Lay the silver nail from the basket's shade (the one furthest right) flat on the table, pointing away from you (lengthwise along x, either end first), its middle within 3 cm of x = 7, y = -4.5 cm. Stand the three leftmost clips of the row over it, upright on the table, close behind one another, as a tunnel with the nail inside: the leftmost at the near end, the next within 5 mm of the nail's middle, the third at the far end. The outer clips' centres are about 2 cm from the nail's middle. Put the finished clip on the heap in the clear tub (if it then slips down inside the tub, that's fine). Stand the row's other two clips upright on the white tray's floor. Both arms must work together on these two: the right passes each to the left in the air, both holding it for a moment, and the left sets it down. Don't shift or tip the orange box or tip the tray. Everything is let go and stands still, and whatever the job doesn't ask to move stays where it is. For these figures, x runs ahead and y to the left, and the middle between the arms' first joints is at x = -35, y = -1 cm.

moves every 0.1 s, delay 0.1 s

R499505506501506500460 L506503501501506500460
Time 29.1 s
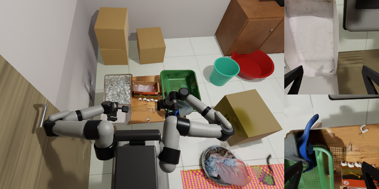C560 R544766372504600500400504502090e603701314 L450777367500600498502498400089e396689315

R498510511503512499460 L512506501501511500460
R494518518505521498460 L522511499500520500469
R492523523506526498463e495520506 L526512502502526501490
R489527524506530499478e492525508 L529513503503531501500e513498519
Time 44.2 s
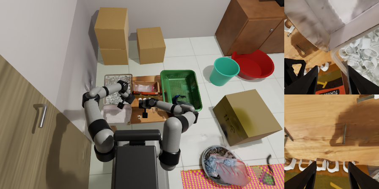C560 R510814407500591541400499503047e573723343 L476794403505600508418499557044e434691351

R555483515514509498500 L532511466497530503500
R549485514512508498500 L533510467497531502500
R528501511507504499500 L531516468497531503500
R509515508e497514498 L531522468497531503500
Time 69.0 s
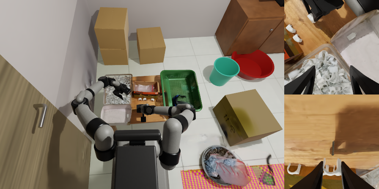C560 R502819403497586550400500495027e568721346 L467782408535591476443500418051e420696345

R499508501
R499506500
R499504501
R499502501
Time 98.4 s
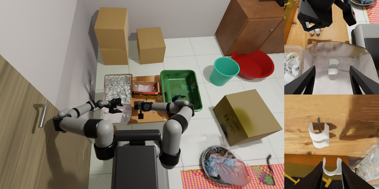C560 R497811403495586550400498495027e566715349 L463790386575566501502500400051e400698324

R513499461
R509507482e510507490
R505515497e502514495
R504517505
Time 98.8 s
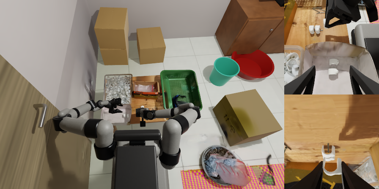C560 R501812391496586551400498495027e572715344 L463790386575566501502500400051e400698324

R503514503
R497508503
R497505504
R499504502
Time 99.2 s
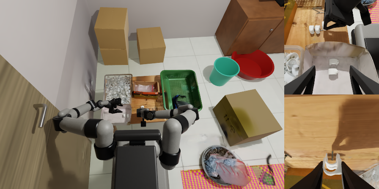C560 R502817393497586551400499496027e571718344 L463790386575566501502500400051e400698324

hold
hold
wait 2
R500503502500499499500
R500507503
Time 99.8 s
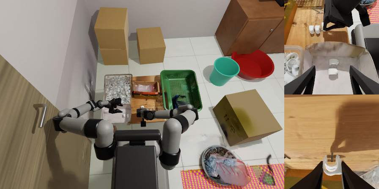C560 R502818393497586551400499495027e570719344 L463790386575566501502500400051e400698324

R500508503
R499507502
R499505502
R499504502
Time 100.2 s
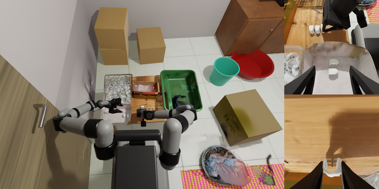C560 R502821395497586551400500495027e569721344 L463790386575566501502500400051e400698324

R499502501
hold
hold
hold
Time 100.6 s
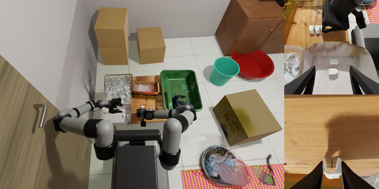C560 R502822395497586551400500495027e569721345 L463790386575566501502500400051e400698324

R500500500499499500526
R500500500500499500526
R502492497500500500516
R503486494
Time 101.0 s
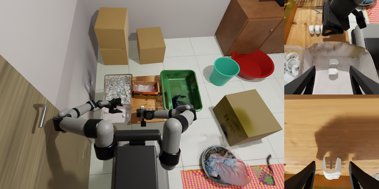C560 R501822394496587550400499494051e569721345 L463790386575566501502500400051e400698324

R503477491
R506477487500502499500
R505473484
R503470484
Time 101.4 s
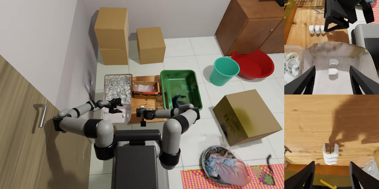C560 R501813391496586551400499494052e573715344 L463790386575566501502500400051e400698324

R504472487
R505478490
R505488492
R503494494
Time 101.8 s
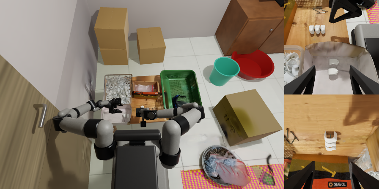C560 R501803387496586551400499495052e576709343 L463790386575566501502500400051e400698324

R502498495
R502500496
R503501496
R503501496
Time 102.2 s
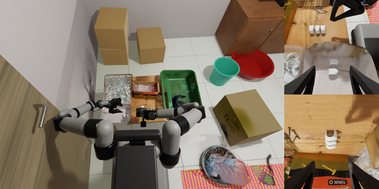C560 R502801387496586551400499495052e577708342 L463790386575566501502500400051e400698324

R502501496
R501501496
R501500498
hold
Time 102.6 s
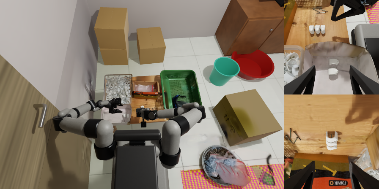C560 R502802386497586551400499495052e577708342 L463790386575566501502500400051e400698324

hold
hold
hold
hold
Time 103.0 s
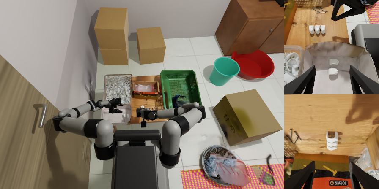C560 R502802386497586551400499495052e577708342 L463790386575566501502500400051e400698324

hold
hold
hold
hold
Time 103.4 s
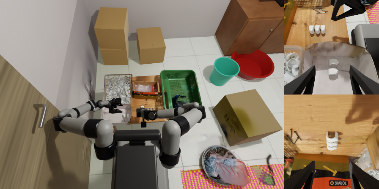C560 R502802386497586551400499495052e577708342 L463790386575566501502500400051e400698324

hold
hold
hold
hold
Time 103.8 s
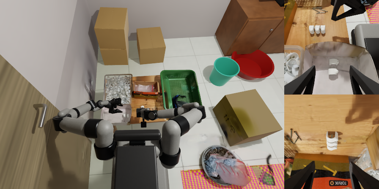C560 R502802386497586551400499495052e577708342 L463790386575566501502500400051e400698324

done
